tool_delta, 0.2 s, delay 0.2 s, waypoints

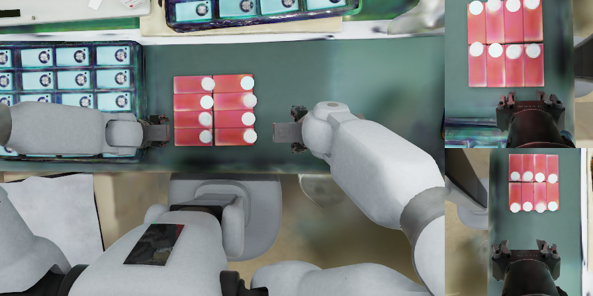R 78 910 -21, -14 99 0, -2 0 100, 72. L -296 1035 -27, 11 99 1, 2 1 -100, 54. Camera 1215, -12 99 -8, 99 12 0

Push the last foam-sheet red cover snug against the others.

R500500500 L497499503498500499499
